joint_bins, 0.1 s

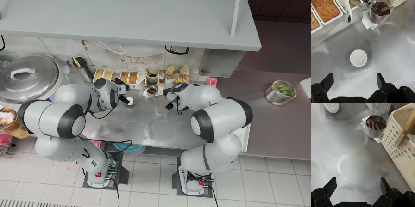R joints 2 4 19 -149 61 163 -100, 451 -127 111, 20 37 -91, 89 -46 1, 88. L joints -35 -7 24 -160 -25 169 46, 442 214 135, 26 -19 -95, -57 -82 1, 88. Camera -151 -48 1221, 47 2 -88, 7 -100 2

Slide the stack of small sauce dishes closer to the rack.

128 128 128 128 128 128 128 255 126 134 127 131 115 128 139 255
